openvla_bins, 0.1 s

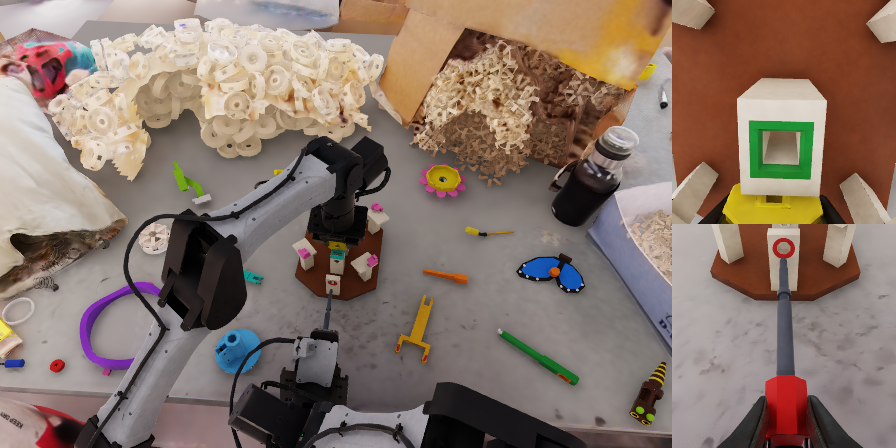R -24 221 713, 11 -39 91, 99 10 -8, 20. L 4 34 829, 1 50 87, 99 13 -9, 38. Camera 761, 0 -61 -80

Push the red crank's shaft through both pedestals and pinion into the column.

128 128 128 128 128 128 19 130 130 127 128 131 127 69
